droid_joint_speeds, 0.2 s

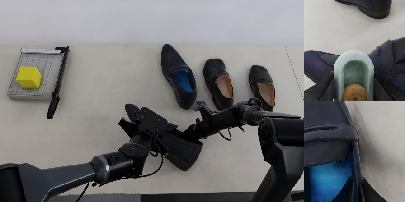R joints -1 115 -49 63 63 -78, 273 -146 48, -11 79 -60, 40 -52 -76, 6. L joints -63 100 -59 58 36 -70, 273 -23 137, 64 -21 -74, -53 -82 -23, 42. Camera -11 3 859, 47 -5 -88, -4 -100 4

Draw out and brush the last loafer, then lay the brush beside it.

[0.00, 0.00, 0.00, 0.00, 0.00, 0.00, 1.00, 0.50, -0.02, -0.05, -0.36, -0.21, 0.46, 1.00]
